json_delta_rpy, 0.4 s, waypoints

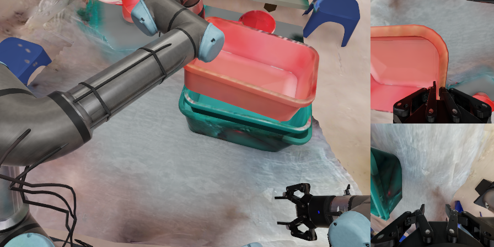R 286 -276 196, 14 48 -87, -92 -26 -29, 63. L 712 84 347, 33 -14 -93, 13 99 -11, 9. Camera -6 1 956, 55 6 -84, 24 -97 9

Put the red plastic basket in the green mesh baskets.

{"right": {"position": {"x": 0.0, "y": 0.2, "z": -0.2}, "rotation": {"roll": -0.2, "pitch": -0.3, "yaw": -0.1}, "grip": 0.71}, "left": {"position": {"x": 42.8, "y": -36.0, "z": -15.6}, "rotation": {"roll": -1.0, "pitch": -3.9, "yaw": 5.7}, "grip": 0.00}}
